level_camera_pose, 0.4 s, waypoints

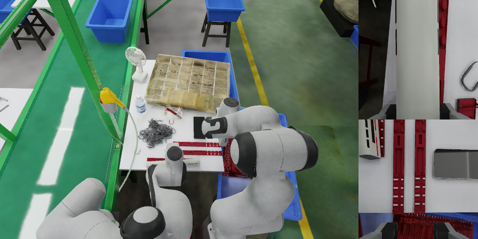R 252 1008 594, 0 100 0, 1 0 100, 35. L -2 1130 470, -2 97 24, -8 -25 97, 33. Camera 1158, 2 83 56, 100 -3 0
R563752399500600500501500600035 L499782367498597524492475597033

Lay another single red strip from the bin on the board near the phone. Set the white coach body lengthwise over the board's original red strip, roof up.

R563752398500600500501500600036 L498783369498597524494476597031
